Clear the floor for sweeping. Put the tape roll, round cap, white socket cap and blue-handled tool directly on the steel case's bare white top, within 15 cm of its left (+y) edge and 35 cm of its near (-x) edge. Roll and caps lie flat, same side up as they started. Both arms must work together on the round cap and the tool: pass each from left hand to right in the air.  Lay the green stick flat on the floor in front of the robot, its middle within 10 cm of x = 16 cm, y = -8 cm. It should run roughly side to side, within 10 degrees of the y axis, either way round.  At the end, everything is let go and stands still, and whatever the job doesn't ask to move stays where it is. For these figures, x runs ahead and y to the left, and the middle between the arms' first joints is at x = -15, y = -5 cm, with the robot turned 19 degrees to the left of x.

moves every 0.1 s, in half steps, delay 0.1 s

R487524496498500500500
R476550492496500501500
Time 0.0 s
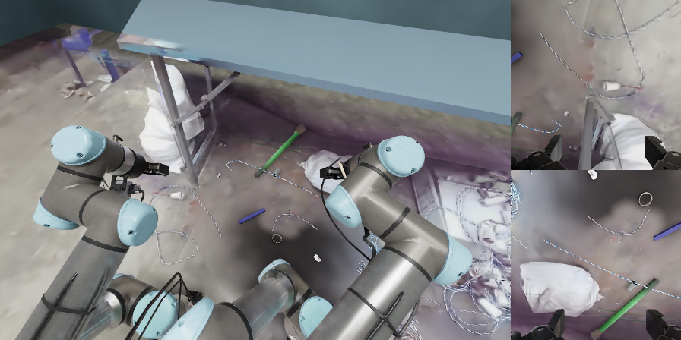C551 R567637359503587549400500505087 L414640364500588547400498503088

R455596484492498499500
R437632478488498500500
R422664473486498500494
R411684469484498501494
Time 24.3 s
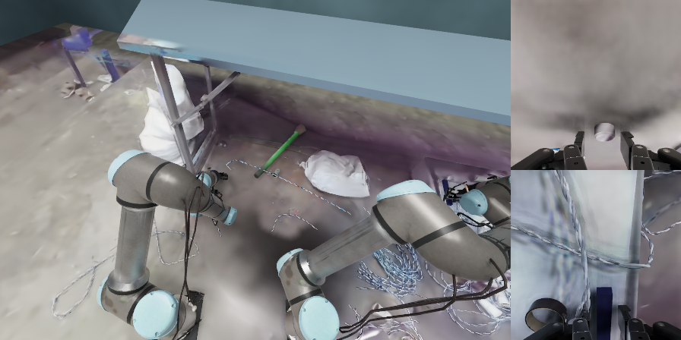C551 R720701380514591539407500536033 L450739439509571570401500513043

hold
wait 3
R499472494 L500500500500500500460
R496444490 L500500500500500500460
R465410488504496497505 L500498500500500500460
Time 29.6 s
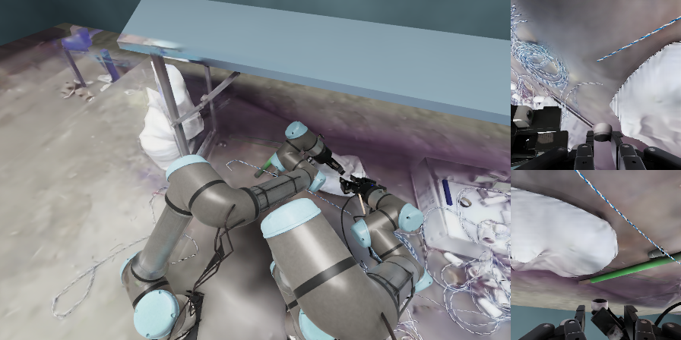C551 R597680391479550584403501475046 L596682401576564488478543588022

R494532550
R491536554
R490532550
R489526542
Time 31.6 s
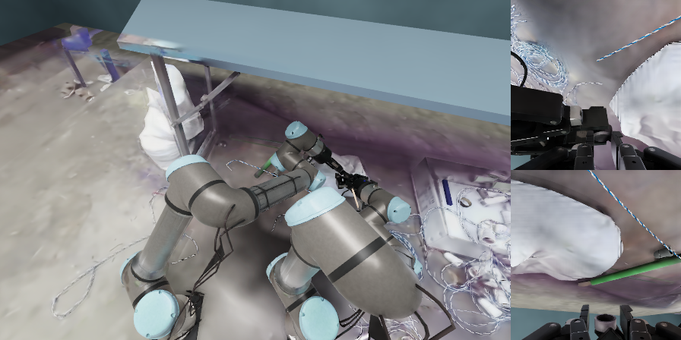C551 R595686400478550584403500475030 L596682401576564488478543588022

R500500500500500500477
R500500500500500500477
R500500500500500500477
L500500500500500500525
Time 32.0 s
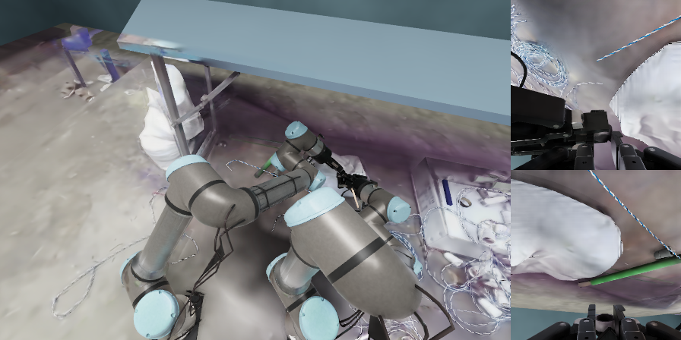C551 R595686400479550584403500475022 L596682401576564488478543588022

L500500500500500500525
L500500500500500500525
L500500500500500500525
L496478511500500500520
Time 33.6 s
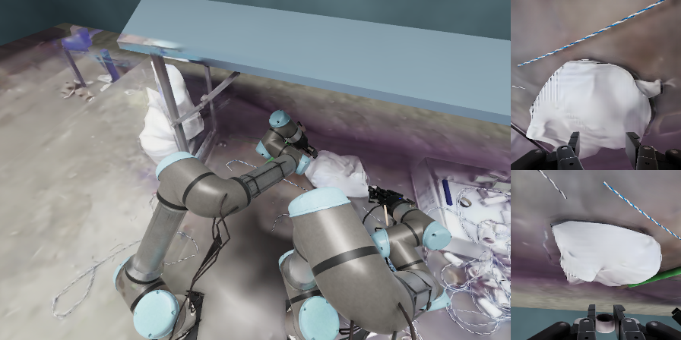C551 R627683379496550587400500496022 L569693437561578513449526582053

R711512419500542500490 L374604652513462526500
R711514419500542500490 L374604652513462526500
R711514419500542500490 L374604650513462526500
R711514419500542502490 L379598645513464526500
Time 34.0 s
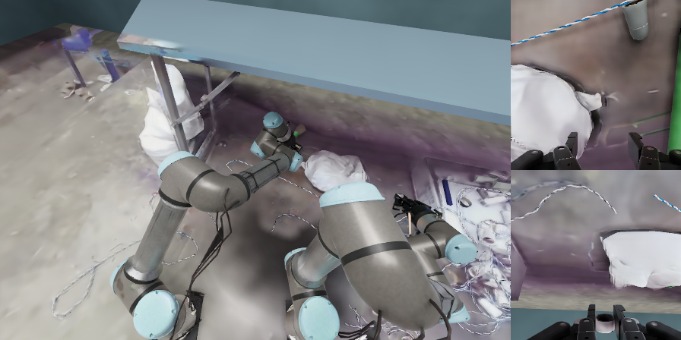C551 R652684370512550586401500513022 L554705455549583526434516574058

R711514419500542502490 L384594638512466524500
R709514419500542502490 L402580614510472521500
R709514419500544500490 L419568595507476519500
R709514419500544500490 L446548564504484513500
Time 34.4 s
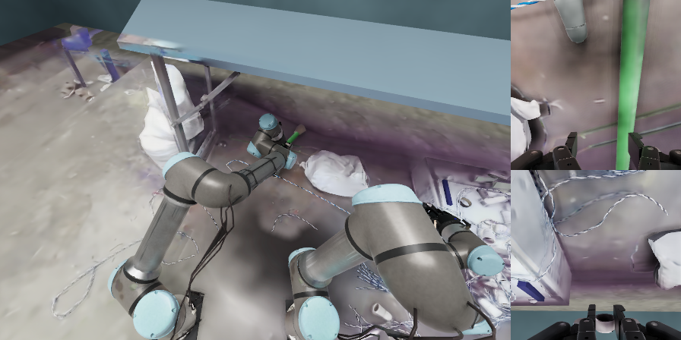C551 R678685360526550583405500530022 L541716472536586536423505564058

R709514419500542500490 L466532540503490508500
R671540434500534500490 L481518522501494504500
R635564448500528500490 L490512510
R585574465500518500490 L495508505
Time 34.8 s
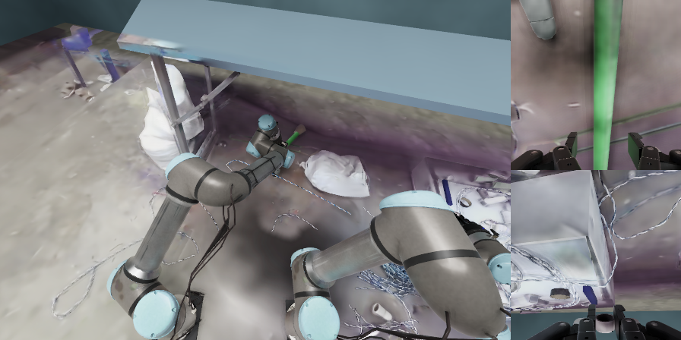C551 R702688351540550577411500546022 L536720478530587540420501560058

R551574479500510500490 L496506503
R527564489 L498504502
R513556494
R506540497500502502517
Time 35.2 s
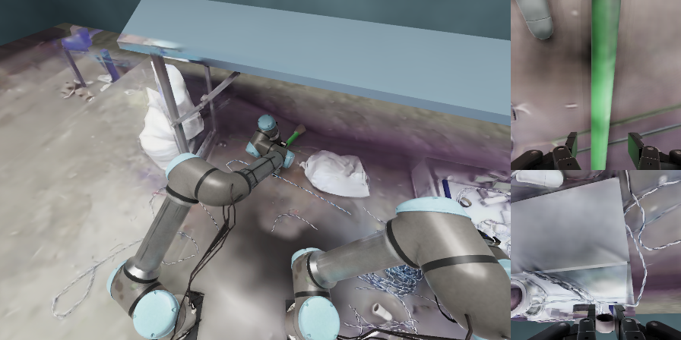C551 R709696348544550575414501551022 L535721478530587540420500560058

R504526497500502502517
R502518498500502502517
R500512498500500502517
R498508498500500502512
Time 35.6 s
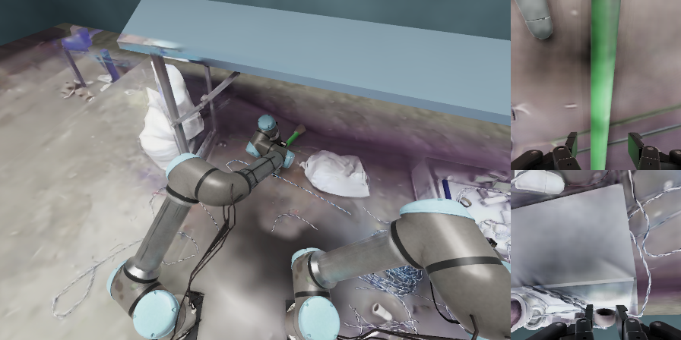C551 R710699348545550574414500551034 L535721478530587540420501560058

R498506498
R498506498
R498504500
hold
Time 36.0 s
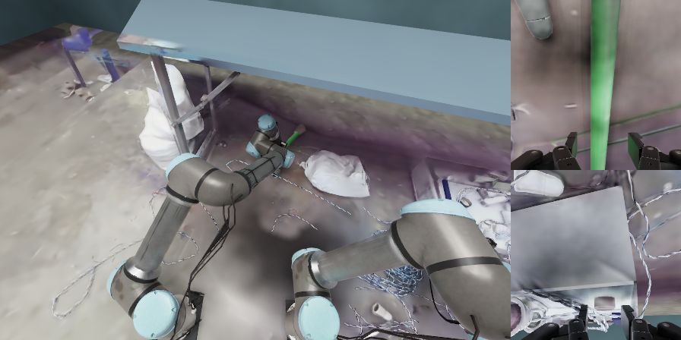C551 R710700348544550574414500551039 L535721478530587540420501560058

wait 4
R494476491 L500522500
R486456480 L500544500
R449436464492494499500 L500572500
R413424452486488498500 L500598500
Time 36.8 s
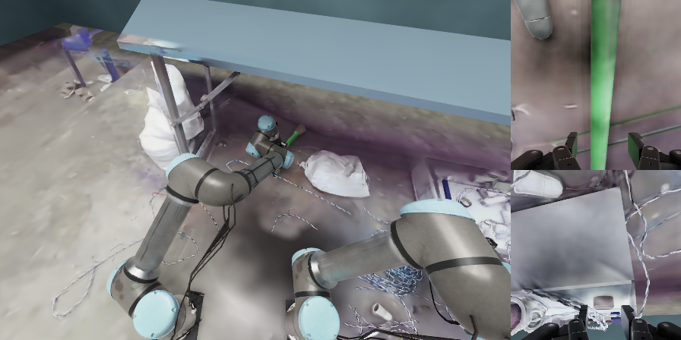C551 R709698347544550574414499551039 L535723478530587540420501560058

R368452454473478499500 L500596500
R334482458465470498500 L500586500
R311512464459464499500 L500570498
R300532468455460500500 L500558498
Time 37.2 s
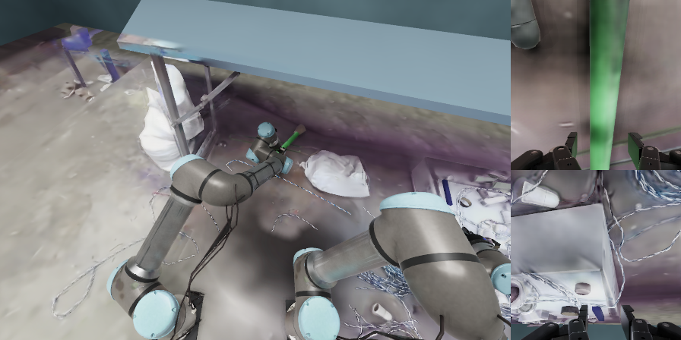C551 R696692342538557573410504544039 L535733478530587540420501560058

R292544471453458500500 L500540498
R290550472453458500500 L500528500
R288552472453458500500 L500518500
R286554472453458500500 L500512500
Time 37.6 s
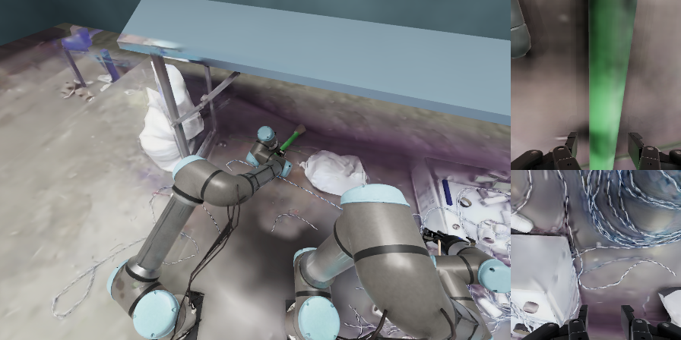C551 R671697338527570566404511527039 L535738478530587540420501560058

R286554472451458500500 L500508500
R286554472451456500500 L500506500
R288554472451456500500 L500504500
R288554472451456500500
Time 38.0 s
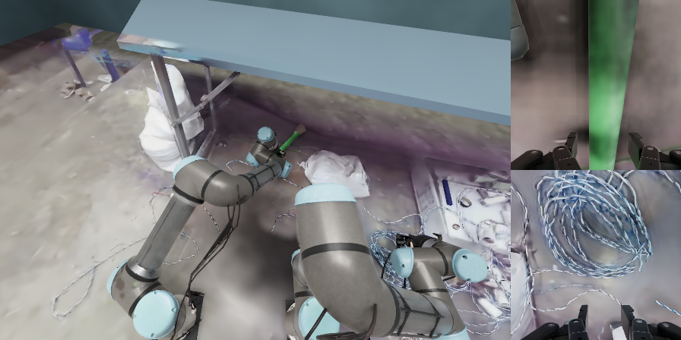C551 R646703335516582554401514508039 L535739478530587540420501560058

R290552470451458500500
R290552470451458500500
R292552469451458500500
R292552469451458500500
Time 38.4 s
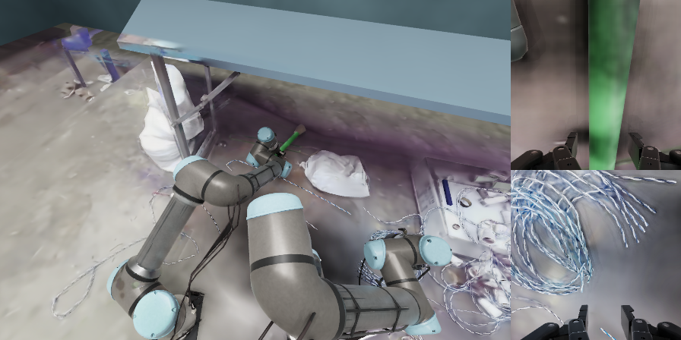C551 R620709332507592539402513487039 L535739478530587539420501560058

R291552467451458500500
R293552467451458500500
R302550468455460500500
R312548468457460499500
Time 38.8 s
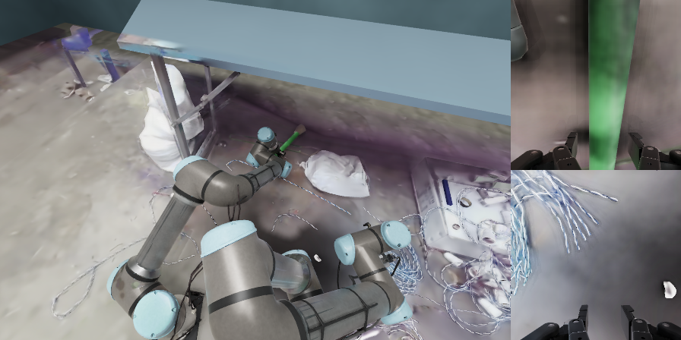C551 R595716329501598520406508468039 L535739478530587539420501560058

R343540472463466498500
R370532478469472499500
R414520484480482499500
R447512489487490498500
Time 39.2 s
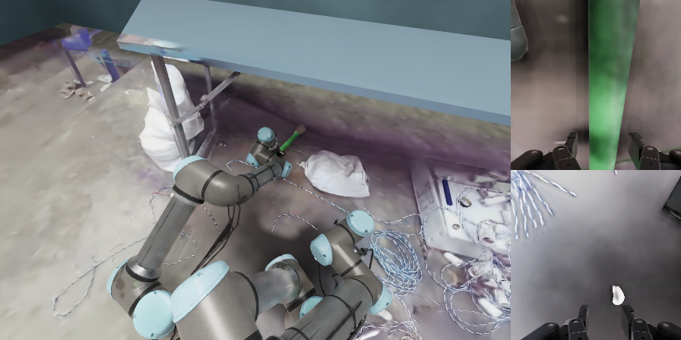C551 R575721326499600504412502453039 L535739478530587539420501560058

R472506493494494499500
R487502496
R493500497
hold
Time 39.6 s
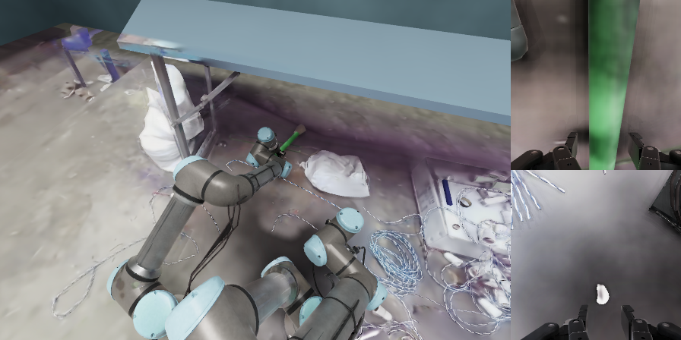C551 R570722325500600500413500450039 L535739478530587539420501560058

hold
hold
hold
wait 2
R502522500 L500500500500502500460
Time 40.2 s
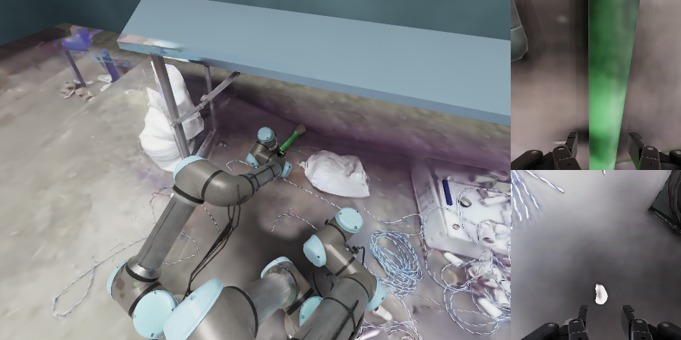C551 R569722324500600500413500450039 L535739478530587539420501560058

R502544500 L500500500500502500460
R504574497 L500498500500502500460
R504596497 L500496500
R502592498 L498494500500500500460
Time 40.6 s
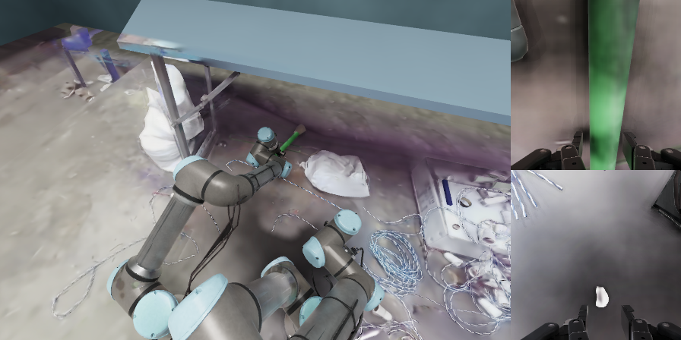C551 R570726324500600500413500450039 L535739478530587539420500560040

R502582498 L498494500500500500468
R500566498 L498494500502500500469
R500552498 L500496500502500500469
R500536500 L500498500500500500469
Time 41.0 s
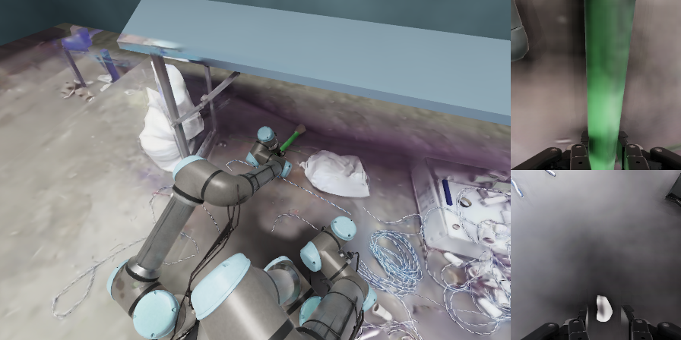C551 R570737324500600500413500450039 L535738478530587539420500560032

R500522500
R500512500
R500506500
hold
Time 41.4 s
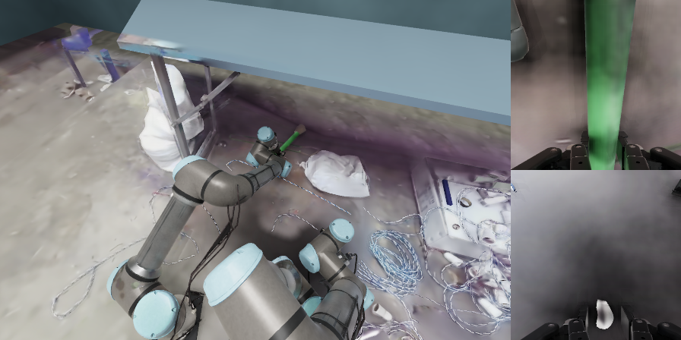C551 R570740324500600500413500450039 L535738478530587539420500560032

hold
hold
hold
R500500500500500500460 L497500509500510500490
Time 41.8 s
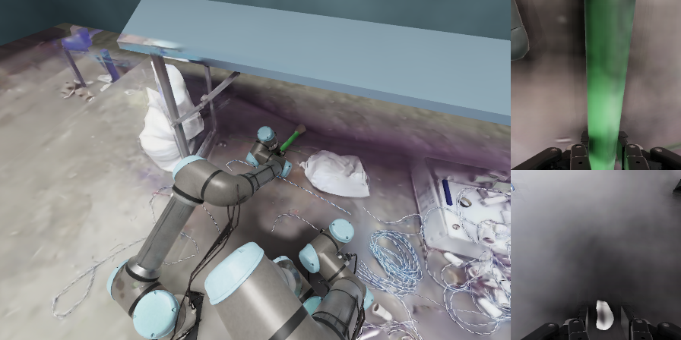C551 R570740324500600500413500450039 L535738478530587539420500560032

R500500500500500500460 L497500517500518500490
R500498500500500500460 L495500529500534500490
L492506536500544500490
R500496500500500500475 L491506542500552500490
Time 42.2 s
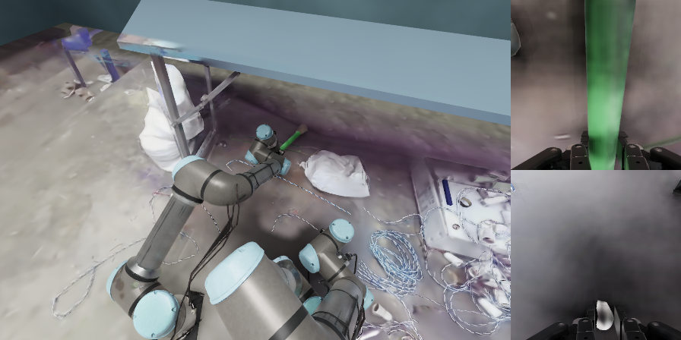C551 R570740324500600500413500450021 L535737480533587537425501566032

R500496500500500500482 L490506546500558500490
R502470502500500500482 L490504546500558500490
R507444503500500500482 L489504544500556500490
R545416513500506500490 L491478532500542500490
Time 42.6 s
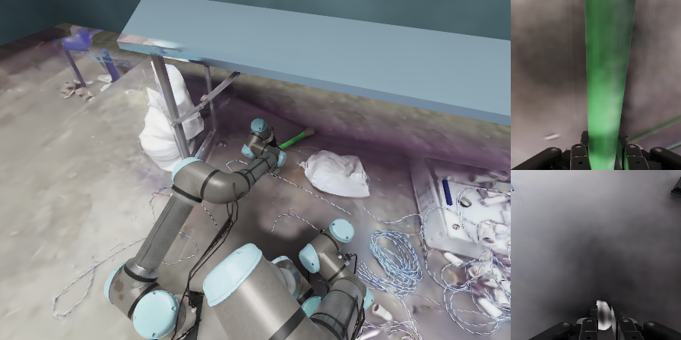C551 R570739324500600500413500450018 L534737485541587529441501581032

R581396520500512500490 L493452519500528500490
R627400533500520500490 L492410489500520500490
R663410541500526498490 L492374463500516500490
R688422544500530498490 L488360417500518500490
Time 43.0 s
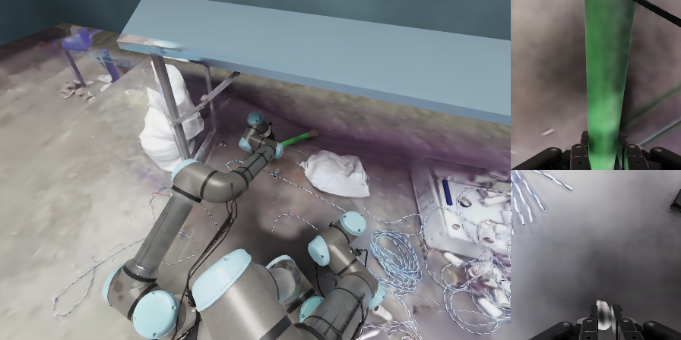C551 R578729326499600500411500454018 L534732488544587522454501589032

R703432548500534500490 L483356379500522500490
R711438549500534500490 L479372343500526500490
R713440548500534500490 L477384319500530500490
R716442550500534500490 L474394306502532500490
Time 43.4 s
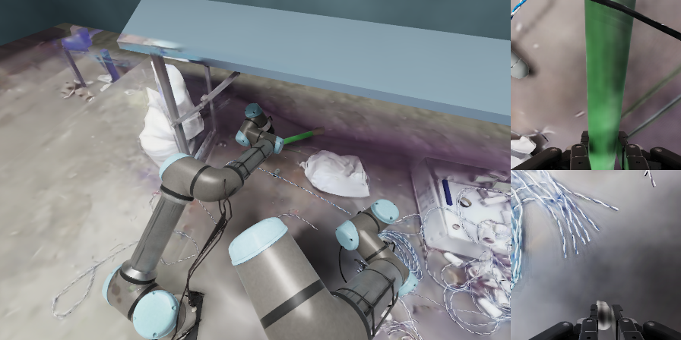C551 R601720332500600500406500466018 L532715476546587519461501592032

R716442550500534500490 L473400300500534500490
R716444550500534500490 L472410294500534500490
R716444550500534500490 L472418290500534500490
R714444550500536500490 L471434286500536500490
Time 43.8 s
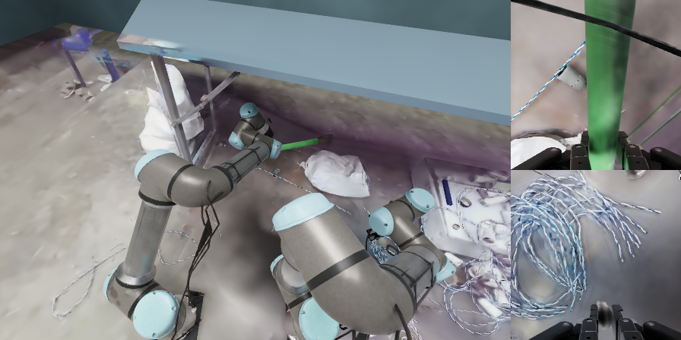C551 R627713338500600500402500479018 L529702452548587512474501597032

R714444550500536500490 L470448282500536500490
R714442550500536500490 L470468278500538500490
R714442550500534500490 L469486276502538500490
R714442550500534500490 L469510276502538500490
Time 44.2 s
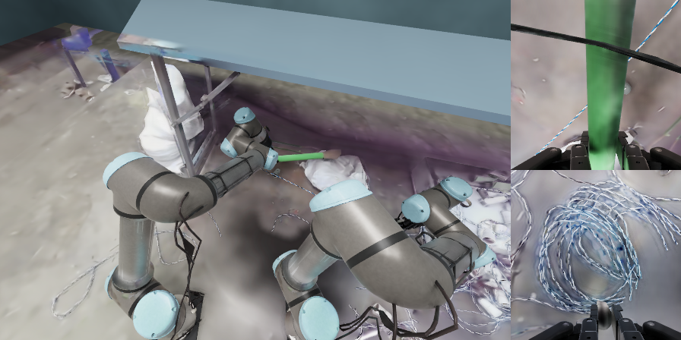C551 R653706344499600500400499494018 L525695426550587505489501599032

R714442550500534500490 L470530278502538500490
R714444550500534500490 L470552282500536500490
R714444550500534500490 L469570286500536500490
R714444550500534500490 L470584292500534500490
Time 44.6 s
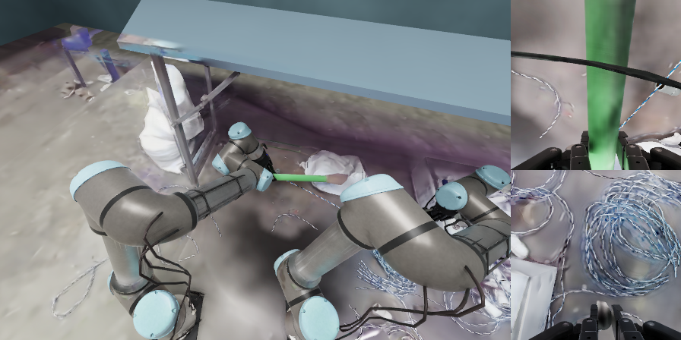C551 R678699350499600500400499508018 L522698400550587498505500600032

R712444550500534500490 L471594296500534500490
R680480544500530500490 L471600298500534500490
R646514535500524500490 L471604298500534500490
R597540524500516500490 L471608300500534500490
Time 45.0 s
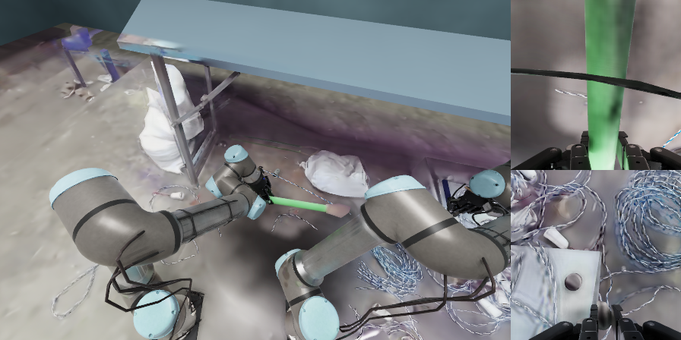C551 R703693356499600500402499522018 L519708375549587490519500598032

R559556514500510500490 L470610302500534500490
R532556507 L475618342500528500490
R515552504 L479626382500520500490
R509536503500502498518 L487612425500514500490
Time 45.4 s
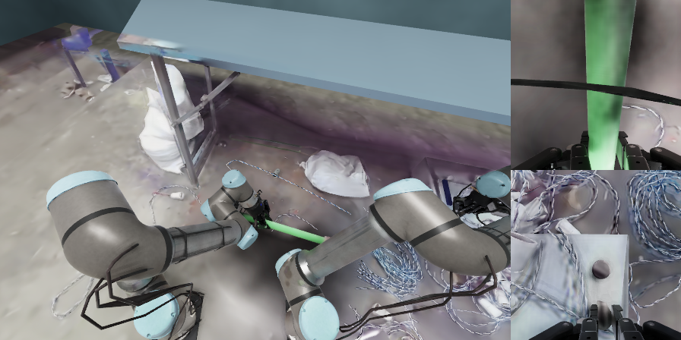C551 R712698358499600500404499527018 L516722352547587484532500595032

R502526502500500500518 L490598457500508500490
R502516500500500500518 L494578477
R500510500500500500518 L496562487
R500508500500500500511 L497542492500502500527
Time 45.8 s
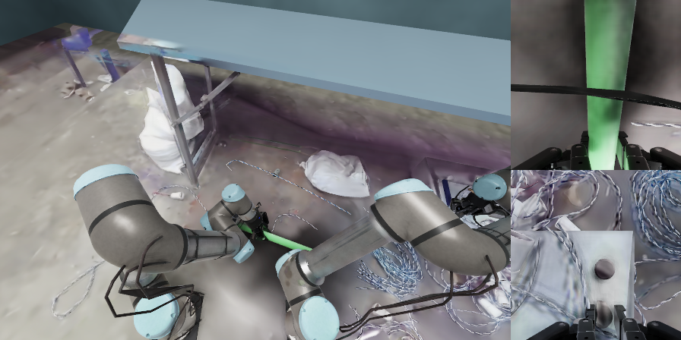C551 R713701358500600500404500527030 L515733346547587482536500593032

R500506500 L497528494500500500527
L497516496500500500527
L497510496500500500527
L498506498498500500524
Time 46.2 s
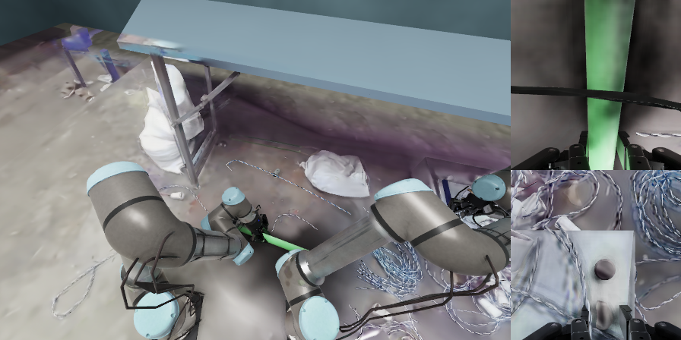C551 R713702358500600500404500527035 L515737345547587482536500593042

L498506498498500502508
L498504498
hold
hold
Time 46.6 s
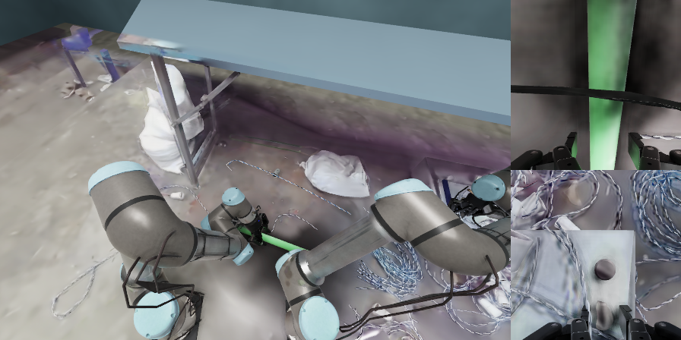C551 R713702358500600500404500527035 L514738345547587482536501593058

hold
hold
hold
R500478500 L496478501
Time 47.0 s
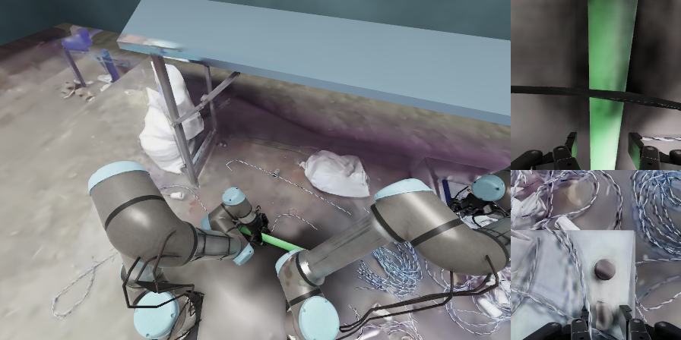C551 R713702358500600500404500527035 L514738345546587482536501593058

R500456500 L490456504
R500418500 L478416500
R502384500 L465386496
R502362500 L452370482
